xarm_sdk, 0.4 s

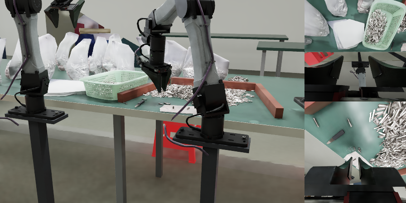R 263 -67 66, 9 9 -99, 85 -52 3, 20. L 277 357 300, 47 1 -88, -1 -100 -1, 87. Camera -800 -424 340, 90 33 -28, 35 -94 0
right.set_servo_cartesian([263.1, -66.8, 65.6, 178.4, -7.1, 58.7])
right.set_gripper_position(193)
left.set_servo_cartesian([276.6, 356.6, 299.8, -179.2, -28.0, -0.8])
left.set_gripper_position(850)

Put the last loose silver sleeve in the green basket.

right.set_servo_cartesian([264.4, -56.5, 39.8, 178.1, -7.7, 73.7])
right.set_gripper_position(191)
left.set_servo_cartesian([276.5, 356.5, 299.9, -179.2, -28.0, -0.8])
